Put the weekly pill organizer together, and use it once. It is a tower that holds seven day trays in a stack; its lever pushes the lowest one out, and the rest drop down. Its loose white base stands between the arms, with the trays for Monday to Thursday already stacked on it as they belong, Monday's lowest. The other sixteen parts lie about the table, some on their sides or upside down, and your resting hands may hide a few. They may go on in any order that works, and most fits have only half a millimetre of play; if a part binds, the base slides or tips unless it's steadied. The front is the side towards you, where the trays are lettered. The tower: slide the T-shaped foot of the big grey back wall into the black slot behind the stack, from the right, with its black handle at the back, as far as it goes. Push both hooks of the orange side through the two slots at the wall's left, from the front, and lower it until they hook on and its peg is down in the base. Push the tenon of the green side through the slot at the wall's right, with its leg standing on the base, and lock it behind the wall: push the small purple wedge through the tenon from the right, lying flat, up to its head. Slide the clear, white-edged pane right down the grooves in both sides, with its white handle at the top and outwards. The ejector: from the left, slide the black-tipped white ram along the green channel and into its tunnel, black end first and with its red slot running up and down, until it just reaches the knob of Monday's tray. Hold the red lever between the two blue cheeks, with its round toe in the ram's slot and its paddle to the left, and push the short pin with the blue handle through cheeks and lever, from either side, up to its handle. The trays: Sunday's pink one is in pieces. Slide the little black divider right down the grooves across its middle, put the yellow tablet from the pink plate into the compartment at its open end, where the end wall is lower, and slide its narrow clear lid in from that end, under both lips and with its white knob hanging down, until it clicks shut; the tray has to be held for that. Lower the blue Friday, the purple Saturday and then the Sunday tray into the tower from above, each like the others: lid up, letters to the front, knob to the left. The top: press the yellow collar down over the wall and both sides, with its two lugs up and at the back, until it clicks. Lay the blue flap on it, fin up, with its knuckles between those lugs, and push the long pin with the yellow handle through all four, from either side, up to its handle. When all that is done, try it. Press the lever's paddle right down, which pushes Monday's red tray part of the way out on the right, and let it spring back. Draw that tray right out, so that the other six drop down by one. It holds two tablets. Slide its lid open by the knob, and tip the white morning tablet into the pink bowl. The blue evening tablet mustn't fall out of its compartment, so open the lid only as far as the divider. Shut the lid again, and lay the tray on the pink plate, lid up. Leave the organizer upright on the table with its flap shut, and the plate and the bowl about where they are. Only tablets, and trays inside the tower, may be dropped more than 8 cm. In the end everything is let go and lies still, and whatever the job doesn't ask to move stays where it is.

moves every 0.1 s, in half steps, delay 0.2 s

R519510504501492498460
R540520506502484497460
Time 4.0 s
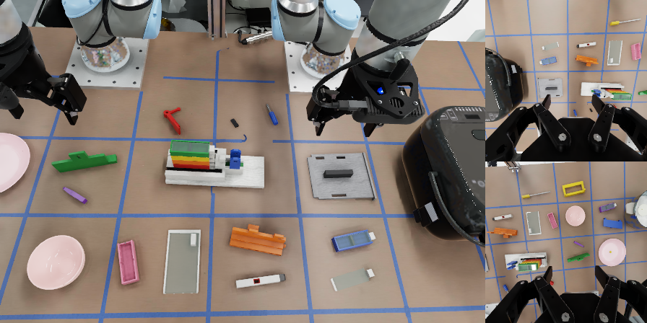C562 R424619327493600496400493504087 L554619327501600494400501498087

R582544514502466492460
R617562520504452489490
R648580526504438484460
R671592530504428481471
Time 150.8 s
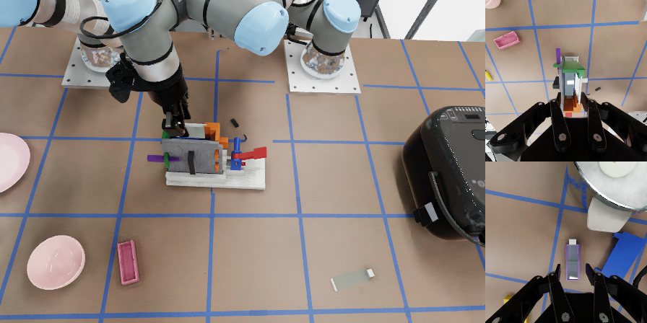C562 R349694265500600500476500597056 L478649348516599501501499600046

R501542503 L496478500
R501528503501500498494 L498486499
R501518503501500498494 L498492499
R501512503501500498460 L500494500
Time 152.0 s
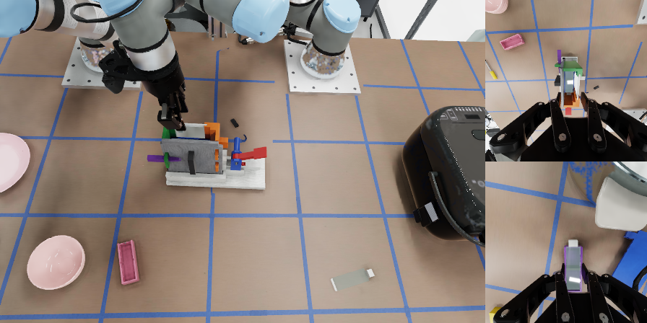C562 R349703265500600500475500597036 L477644348516599500501499600046

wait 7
R501482503 L516498509
R501460503 L533496519499500502500
R520424513501488498490 L569490536500500504500
R539390524501476498490 L601484552500500509500
R578376546503452499490 L631478569499500511500
R613378568503430499490 L653476579500500512500
R639384587505414498490 L666474588500500512500
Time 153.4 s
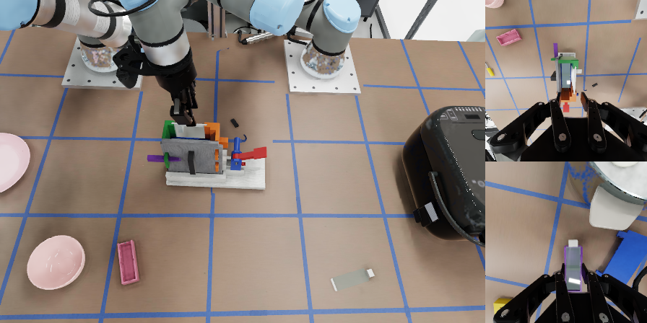C562 R351696267500600501471499596036 L484643352515599500501500600046

R654388598505404498490 L673474592500500512500
R662392604505398498490 L676474594499500513500
R665394606506396497490 L678474595499500513500
R667394607505396496490 L670476593499500513500
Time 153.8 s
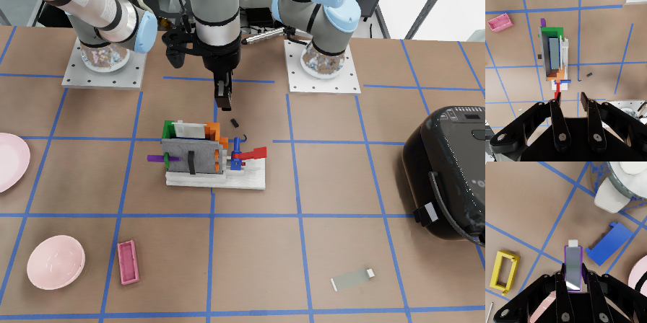C562 R366682276500600503442498582036 L504639362510600500501499600046

R667394607505396496490 L663476589500500512500
R667396607506396494490 L641480579501500510500
R669396608506394494490 L624482569500500509500
R669402611507394492490 L596486554501500507500
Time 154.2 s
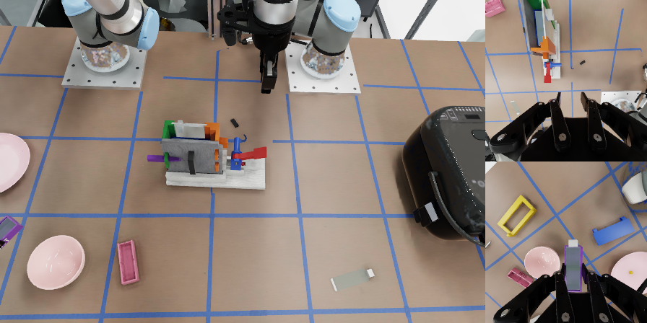C562 R386670288500600505413498550036 L525636373504600500501500600046

R671408612505392491490 L575490542
R675418614506390490490 L548494529
R676428615506388490490 L529498518
R680440617506388490490 L515500511
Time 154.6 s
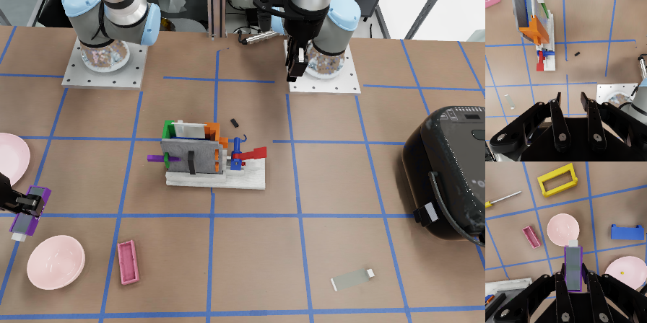C562 R406658301500600508400500507036 L538634380501600500501500600046

R682450618506386490490 L507500504
R682458620507386488490 L503500502
R682464620505386487490
R682468620506384485490
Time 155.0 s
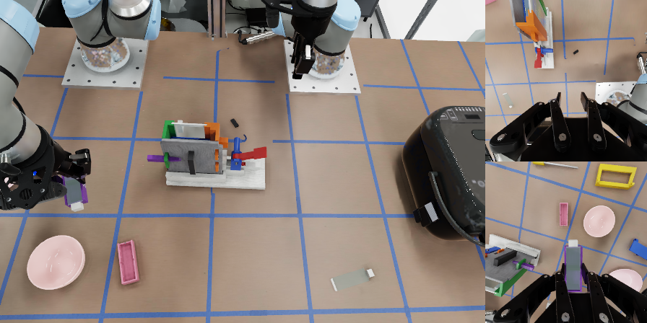C562 R427651315500599511408505461036 L540634381501600500501500600046

R682470620506384485490
R682472620507386483490
R682472620507386483490
R668474613506394485490
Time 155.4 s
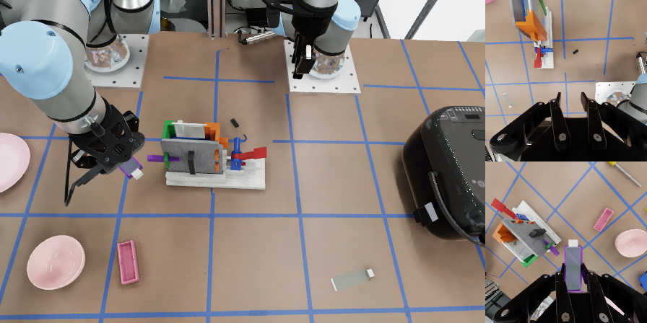C562 R449648329500599514437511423036 L540634381500600500501500600046

R657474604504402484490
R625490584503422486490
R599506565501438489490
R565522543502460492490
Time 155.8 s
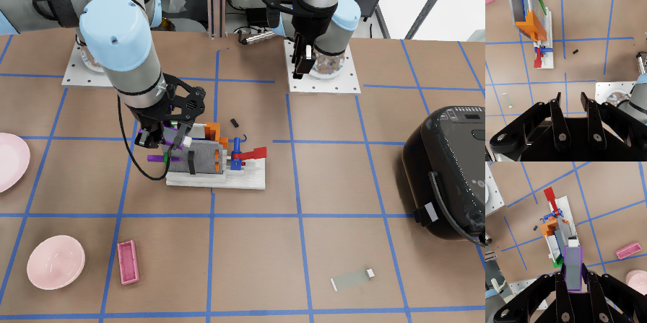C562 R470645342500599517477516404036 L540634381500600501501499600046

R541534525500476496490
R522530514501486498490
R511522509500494500490
R504512505
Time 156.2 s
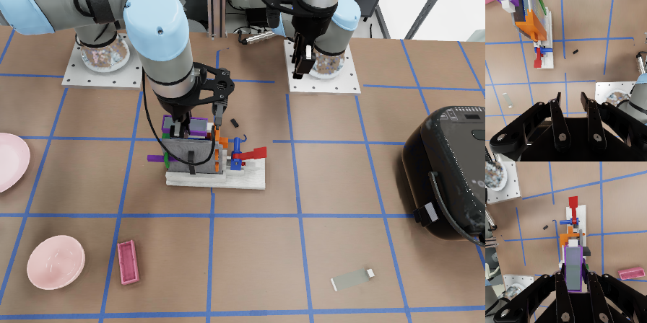C562 R479647348500598518497518402036 L540634381501600501501499600046

R503504504
R502502501
hold
hold
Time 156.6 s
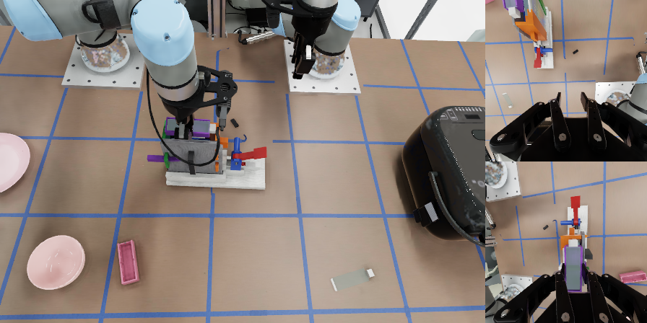C562 R480649349500598518499518402036 L540634381501600501501499600046

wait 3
R498504499
R494510499
R495514497
R492518498
R493514496498498499490
R493512496497498498490
R495508497491498500490
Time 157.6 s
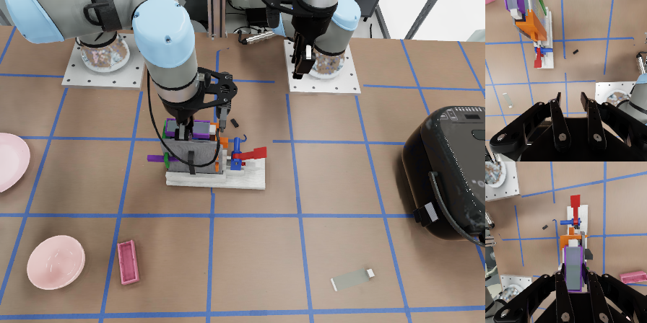C562 R480651349500598517499517402036 L540634381500600500501500600046

R496506500487500499490
R497502501482500499490
R500502504478500499490
R500502504478500499490
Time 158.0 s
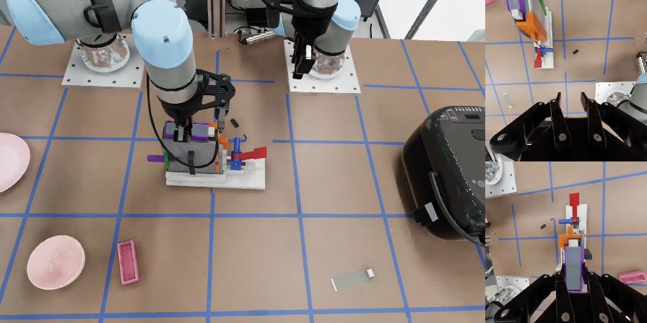C562 R479652348500599515500515401036 L540634381500600500501500600046

R500502504477500501490
R501506503481500501490
R501510503486500501490
R501508503491500500490
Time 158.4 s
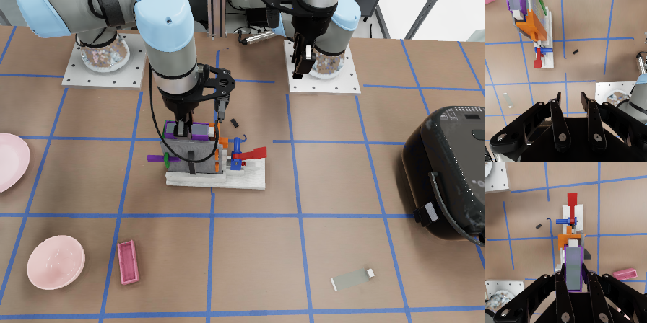C562 R479652349500600506500506400036 L540634381500600500501500600046

R499506502
hold
hold
hold
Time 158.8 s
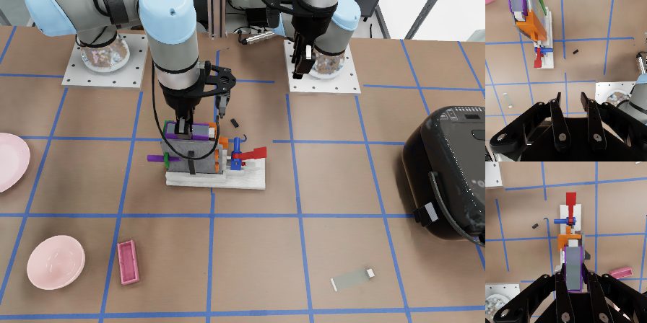C562 R479654349500600501500501400036 L540634381500600500501500600046

hold
hold
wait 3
R500500500500500500514
R500500500500500500510
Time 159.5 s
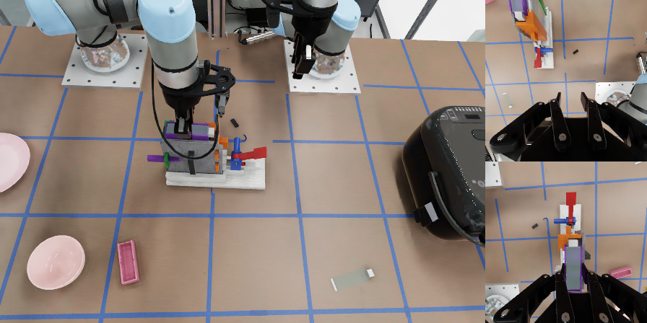C562 R479654349500600500500500400036 L540634381500600500501500600046

R500500500500500500510
R500500500500500500510
R500500500500500500510
hold
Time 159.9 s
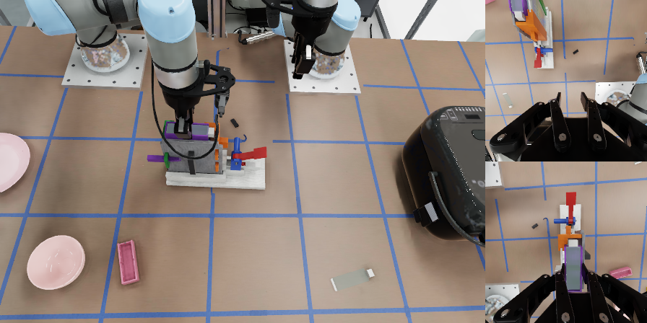C562 R479654349500600500500500400042 L540634381500600500501500600046

hold
hold
R500486500 L490520506500494500505
R500472500 L479538509500490500505
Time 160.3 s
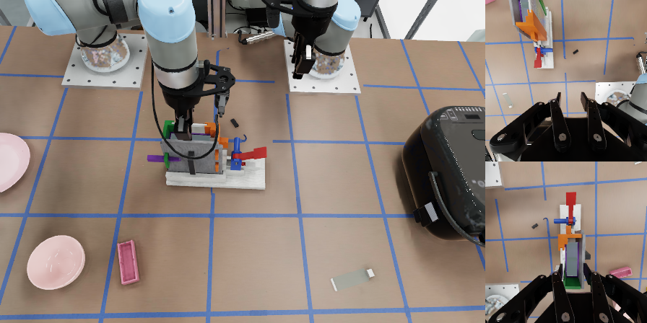C562 R479654349500600500500500400046 L540634381500600500501500600046

R500456500 L458580518500478500505
R501442498 L441614524500468500505
R501446498 L422646532500458500500
R500452500 L411668537500452500500
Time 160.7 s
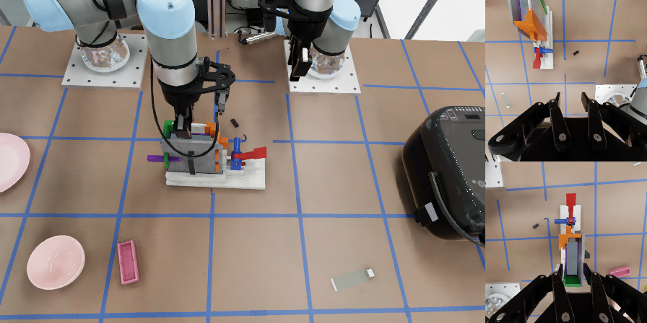C562 R479651349500600501500501400046 L538638382500600500496500600050

R500466500 L404682540500448500500
R500478500 L400690543500446500500
R500486500 L402688544500446500500
R500492500 L404684545500448500500
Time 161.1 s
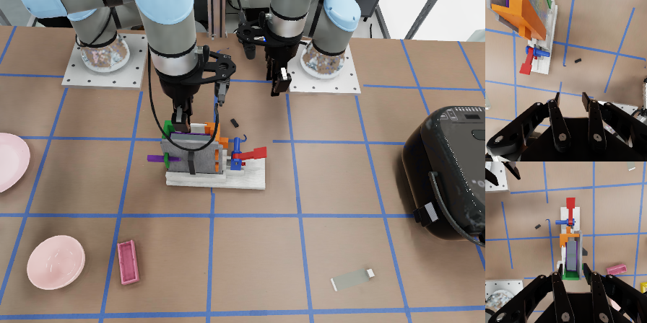C562 R479645349500600501500501400046 L528657386500600500478500597051

R501496498 L415662542500454500500
L427644537500460500500
L442612530500468500500
L457588524500476500500
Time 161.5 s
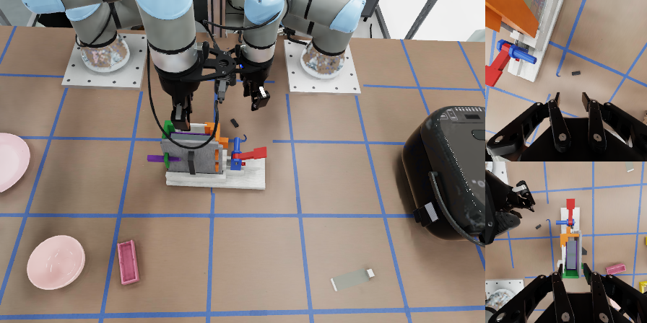C562 R479644349500600500500500400046 L516678390500600500457500590051

L472558517500484500500
L482536511500490500500
L492520507
L495510504
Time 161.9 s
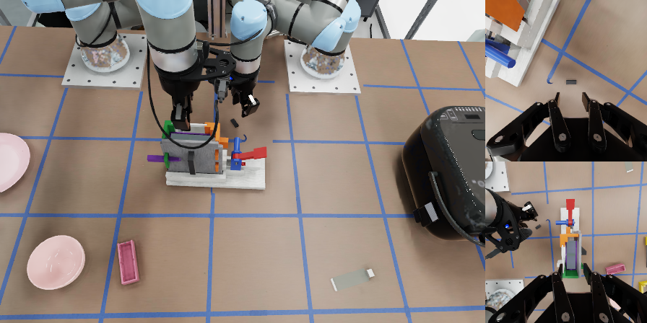C562 R479644349500600500500500400046 L511689393500600500447500585051

L499506502
L499504502
hold
hold
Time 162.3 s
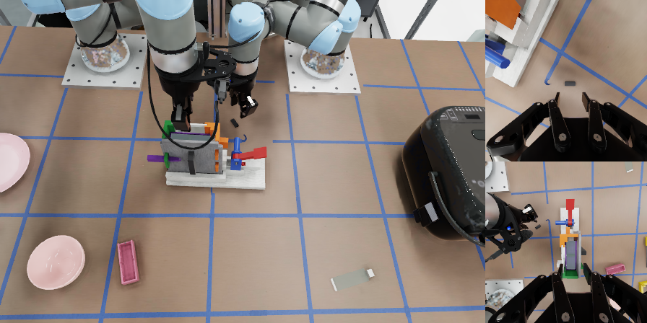C562 R479644349500600500500500400046 L510691394500600500446500584051

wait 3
L500516500
L500534500
L500556500
L501572498
L501572498
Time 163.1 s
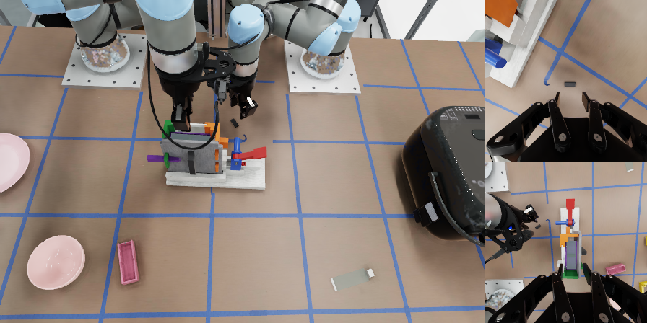C562 R479644349500600500500500400046 L510693394500600500446500584051

L501566498
L501550498
L500536500
L500522500500500500494
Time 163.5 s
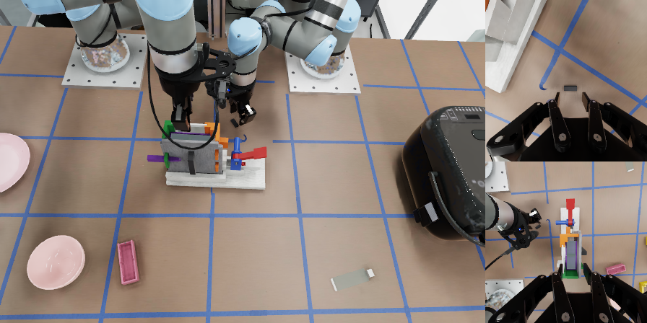C562 R479644349500600501500501400046 L510701394500600500446500584051

L500514500500500500494
L500508500500500500460
L501504498500500500460
L501502498500500500460
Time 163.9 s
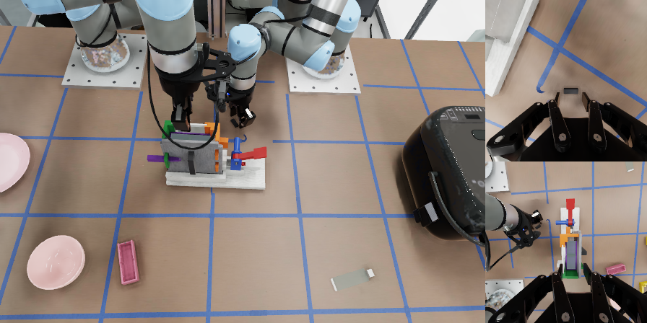C562 R479644349500600501500501400046 L510705394500600500446500584049

L501500498500500500460
L500500500500500500464
L500500500500500500469
L500500500500500500469
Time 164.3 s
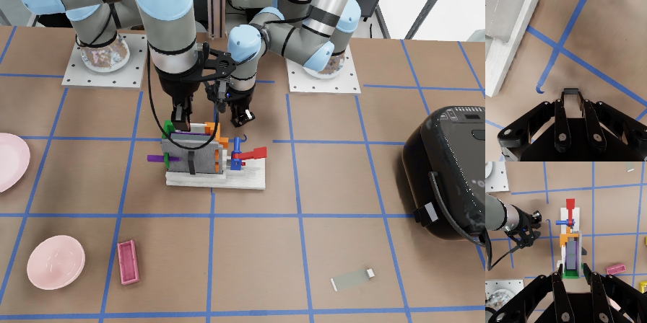C562 R479644349500600501500501400046 L510705394500600500446500584030

L500500500500500500469
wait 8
R503498486504510493473 L500482500
R506496469509518489473 L500462500
R513490436520538477473 L499424490499500502490
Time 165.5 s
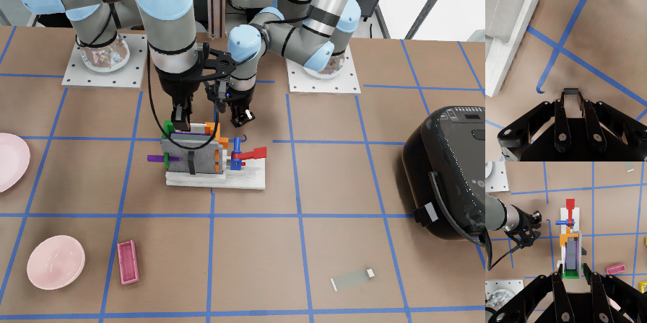C562 R479644349500600500500500400046 L510705394500600500446500584030

R518488407529554468490 L496388475495500504490
R525484378542570462482 L492364445491500511490
R527480357554582457500 L487348417488500516490
R531476343563588457500 L485340395486500522490
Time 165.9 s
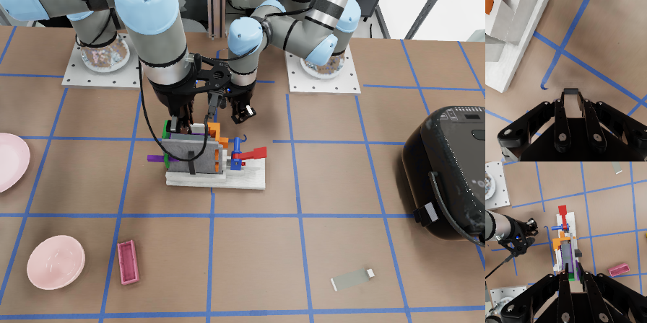C562 R481643342509599506487507401021 L510698393500600500446500584030

R531476334570592457500 L482336380484500525490
R529476338573588460500 L482332373483500527490
R528476344572582465500 L481332370482500529490
R523480361567568471500 L480332367482500529490
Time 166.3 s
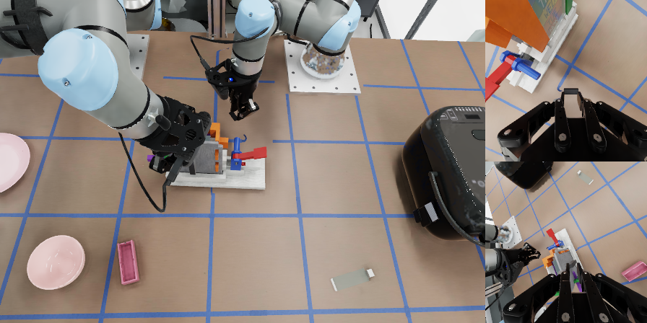C562 R485640325532592523458535416019 L508680381492600495446500584030

R519482380561558477500 L481334366481500530490
R514486405549544482500 L480344356480500532490
R511490428540532486500 L479356346477500533490
R508496454527522492500 L477382329475500536490
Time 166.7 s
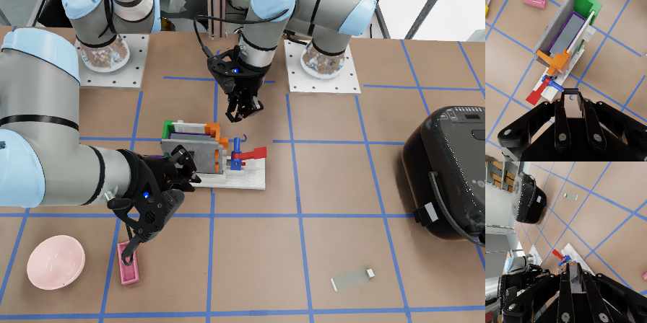C562 R488637308552579534443561445019 L506660365480597488446500584030

R504498472516512495500 L475406316474500538490
R502502485510506499500 L474438304472500542490
R502502492505504498500 L473466299472500542490
R500502496 L474488304472500542490
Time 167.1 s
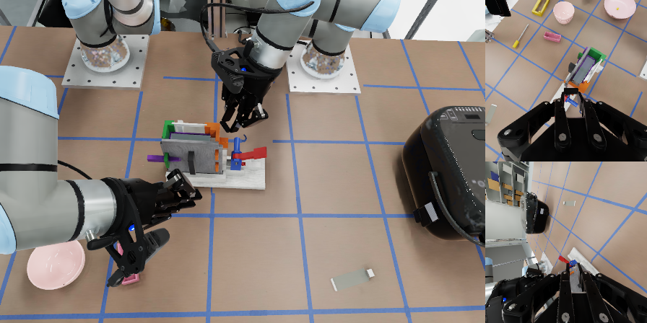C562 R489636301559572538441570460019 L503646346466592478446500584030

L476504310473500540490
L478510334476500535490
L481512354478500531490
L484510386484500525490
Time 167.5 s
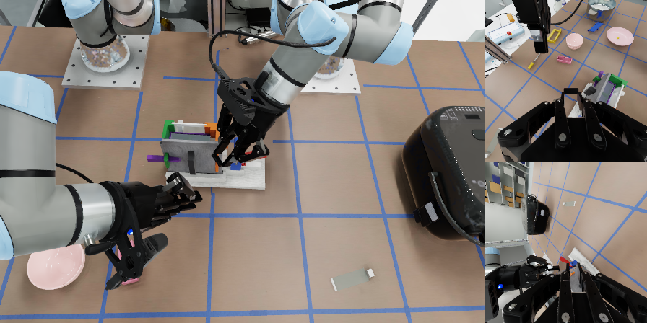C562 R489636300560571538440571462019 L499644322451581469446500584030

L488508411488500518490
L492504441490500513490
L494502465495500509490
L497500480
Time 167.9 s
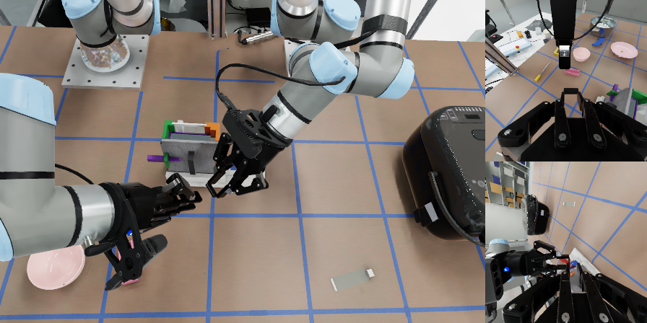C562 R489636300560570538440571463019 L497645307443573463446500584030

L499498490
L498498495
L499496497
L499496497
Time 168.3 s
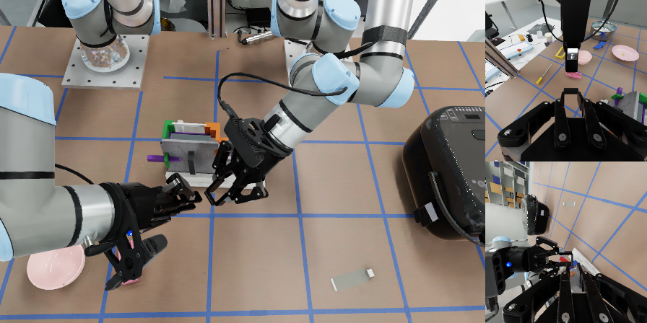C562 R489636300560570538440571463019 L497646304441571462446500584030

hold
hold
hold
hold
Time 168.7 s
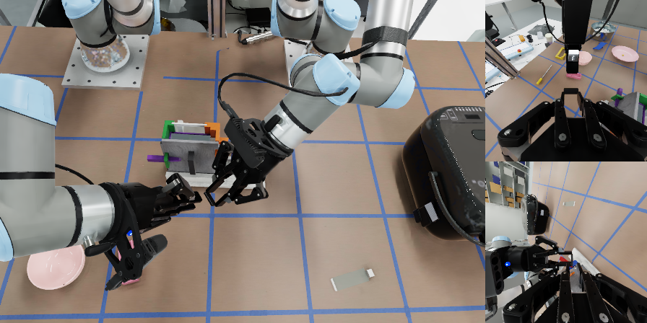C562 R489636300560570538440571462019 L497645304440570462446499584030

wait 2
R512512507
R523526513499498502500
R529534518
R532536520
R530534519
R527532517
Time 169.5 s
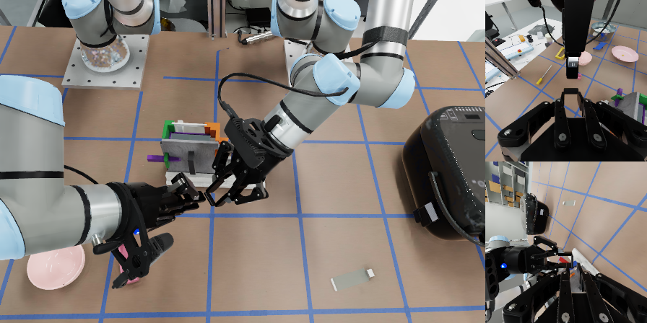C562 R491638301559571538440571462019 L497645304440571462446499584030

R520524513
R514516508
R509510505502502501481
R505504503502502501481
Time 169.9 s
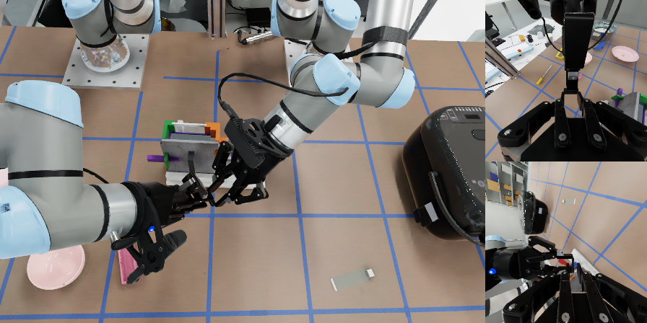C562 R494642303559571539440570461019 L497645304440571462446499584030

R503502502503502499481
hold
R500500500501500498490
hold
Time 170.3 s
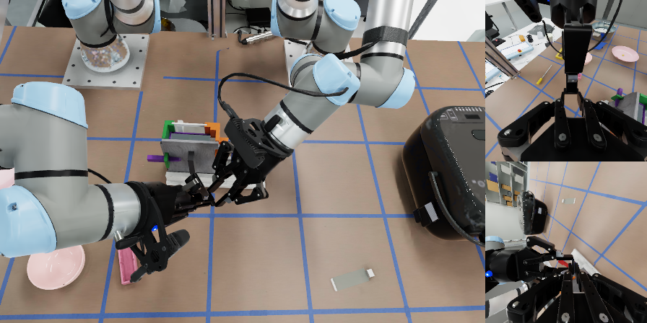C562 R495643304559571539440570462007 L497645304440571462445499584030

hold
hold
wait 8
L500502500500500500514
L500502500500500500514
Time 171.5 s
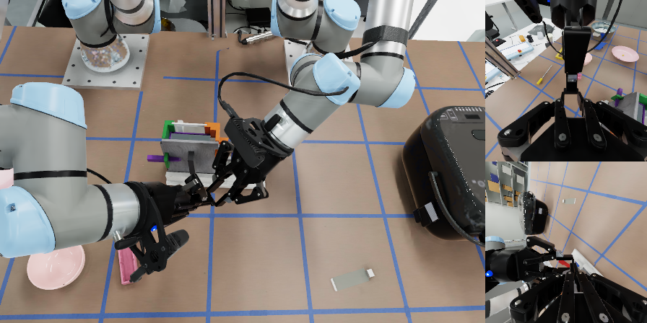C562 R495643304559571539440571462004 L497645304440571462446500584030

L500502500500500500514
L500502500500500500514
L500502500500500500514
hold
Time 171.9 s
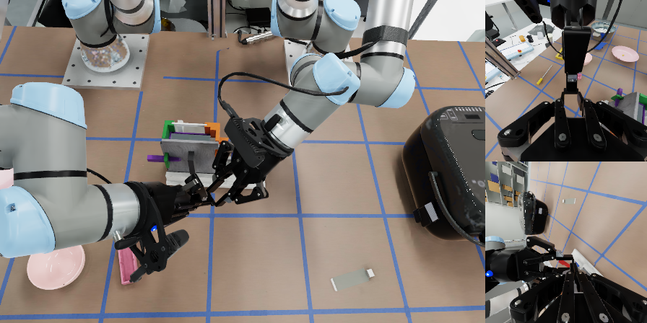C562 R495643304559571539440571462004 L497645304440570462446500584037

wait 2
L513486510
L527470517
R487514495490492501496 L563468519503502490493
R474526490482486504496 L596470517505502482493
R445554479464470507496 L628506496511506467493
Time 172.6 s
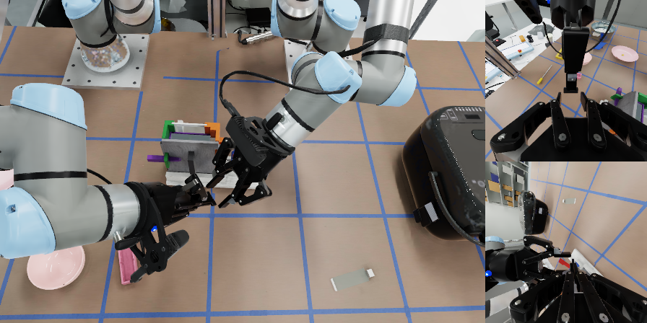C562 R495643304559571539440571462004 L498644305441571462446500584044

R421576469449456508496 L654540479515506456490
R394596459438438513496 L668568461518508448500
R378610452431424516496 L678586453521510443500
R366620448429414520496 L682600449524512440500
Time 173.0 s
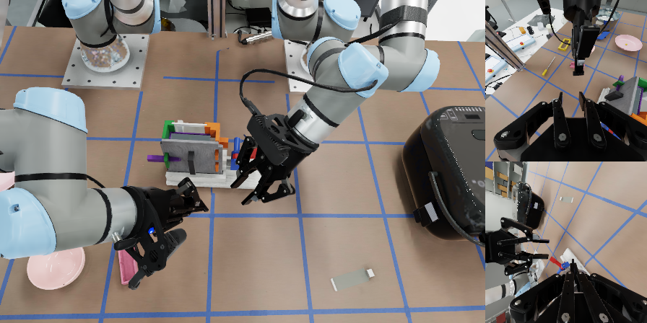C562 R489649302553577536444564447004 L512644305449578465447503585038

R361624445429408524496 L684604445527512439500
R358628443431404525496 L685606443527514439500
R356628442433402529496 L685606443529514440500
R358626443439402530496 L685604443529514440500
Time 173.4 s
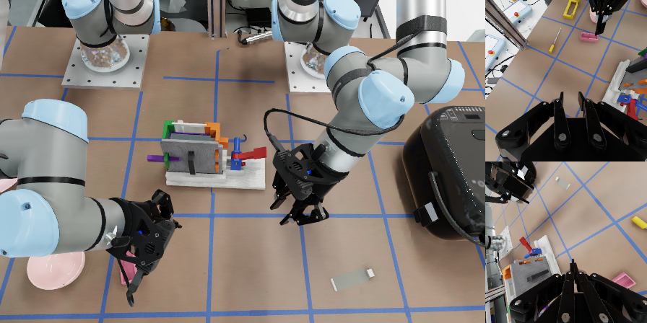C562 R474663296536589526464540416004 L533656299468591475452507588035

R361622445445402533496 L687604444530514439500
R374610450455412535496 L687604444531514440500
R387602457463420534496 L687604444531514440500
R415592468475440528496 L680600445532514442500
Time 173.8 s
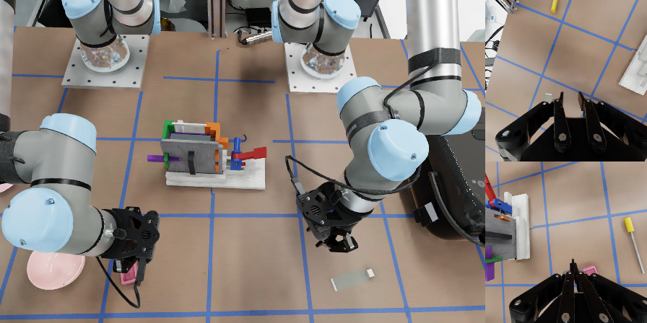C562 R457679289517598512499512401004 L555669292491599488459508591035

R440584480483458518496 L674598446530512446500
R463572488491474511496 L655586452529512452500
R480562495494486506496 L636576457525510459500
R489544499498494503496 L608558467520508468500
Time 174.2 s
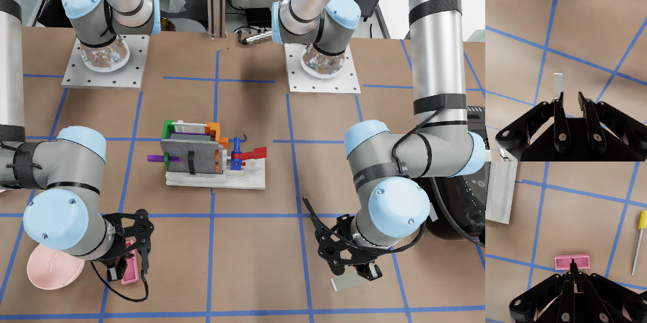C562 R446690284503600502526501403004 L577681285515599500466505594035

R496528500 L584544473516506475500
R497516501 L555528483512504484500
R499508502 L534516489506502490500
R499504502 L519508495503500495500
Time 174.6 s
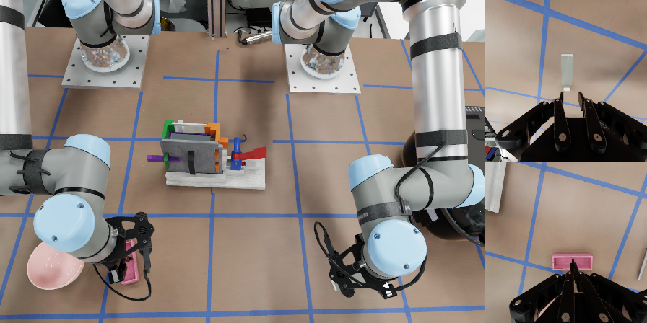C562 R444696284501600501530500405004 L591689281530595509470501595035

L509504496
L505502498
hold
hold
